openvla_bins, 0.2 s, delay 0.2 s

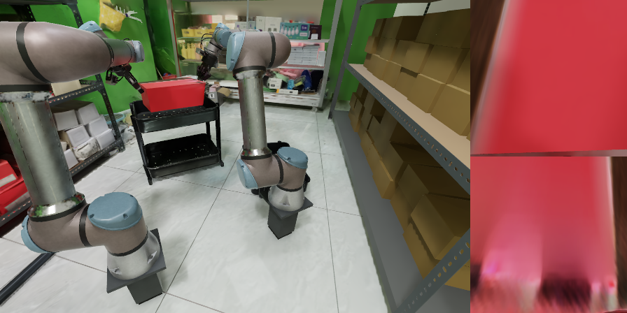R -210 -422 1195, -49 79 37, -54 -61 58, 0. L -473 -330 1046, 28 52 81, 55 60 -58, 0. Camera 835, 0 -85 -53

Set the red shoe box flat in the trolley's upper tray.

126 123 136 128 128 128 0 126 123 136 128 128 128 0
